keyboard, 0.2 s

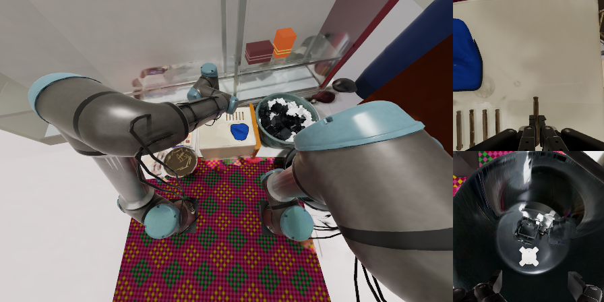R 582 653 151, 0 100 -1, 10 1 100, 87. L -71 696 543, 3 100 -2, -100 3 0, 7. Camera 747, -1 93 38, 100 1 0

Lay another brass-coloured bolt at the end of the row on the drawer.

L> d11 f6 w7 x6
